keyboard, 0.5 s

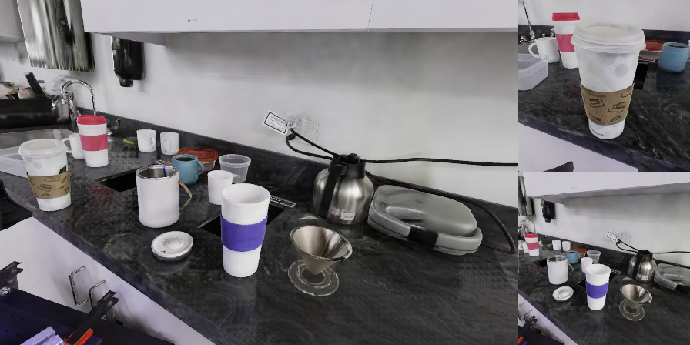R -519 317 493, 17 17 97, 98 1 -18, 74. Camera 348, 3 34 94, 100 -8 0

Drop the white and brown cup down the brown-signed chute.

> d10 f5 w50
